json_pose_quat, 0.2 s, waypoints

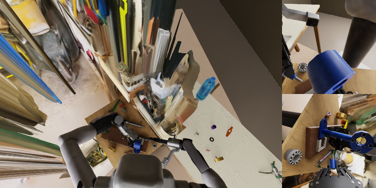R 301 -45 51, 22 87 -43, -3 45 89, 13. L 253 35 -1, -54 -56 -63, -73 69 1, 19. Camera 37 12 1202, 47 2 -88, 5 -100 1
{"right": {"position": [0.301, -0.045, 0.051], "rotation": [0.103, 0.047, 0.845, 0.523], "gripper": 0.013}, "left": {"position": [0.253, 0.035, -0.001], "rotation": [0.395, 0.358, -0.829, 0.166], "gripper": 0.019}}

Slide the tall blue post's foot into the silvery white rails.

{"right": {"position": [0.300, -0.046, 0.051], "rotation": [0.102, 0.049, 0.845, 0.522], "gripper": 0.000}, "left": {"position": [0.263, 0.030, -0.001], "rotation": [0.393, 0.363, -0.828, 0.166], "gripper": 0.000}}
